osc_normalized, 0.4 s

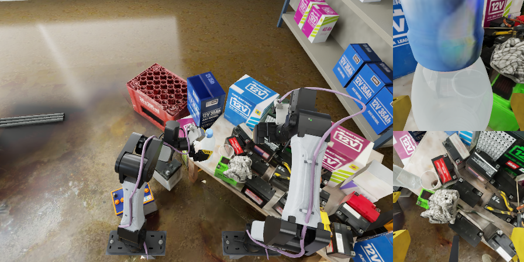R 277 -257 381, 45 -1 -89, -2 -100 0, 94. L 385 -54 160, 20 -95 -23, -98 -21 3, 94. Camera -123 14 989, 57 -2 -82, 0 -100 2

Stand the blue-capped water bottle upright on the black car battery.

[0.000, 0.000, 0.000, 0.000, 0.000, 0.000, -1.00, 0.001, 0.004, -0.002, 0.004, 0.004, -0.003, -1.00]
